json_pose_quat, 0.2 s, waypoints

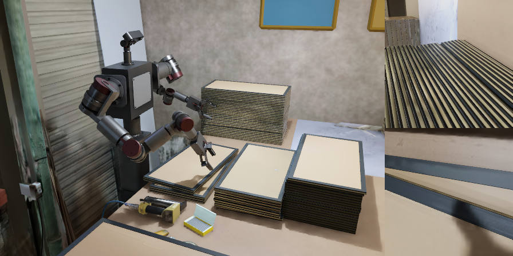R 487 -121 149, 36 45 -82, 14 -89 -43, 83. L 320 460 230, 94 -2 -35, -35 -1 -94, 83. Camera 935 -1678 932, -32 88 -34, 94 34 0
{"right": {"position": [0.487, -0.121, 0.149], "rotation": [0.232, -0.953, -0.024, -0.195], "gripper": 0.083}, "left": {"position": [0.320, 0.460, 0.230], "rotation": [0.398, -0.579, 0.582, -0.409], "gripper": 0.083}}

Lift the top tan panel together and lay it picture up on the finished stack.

{"right": {"position": [0.499, -0.024, 0.129], "rotation": [0.252, -0.943, 0.002, -0.218]}, "left": {"position": [0.320, 0.461, 0.228]}}
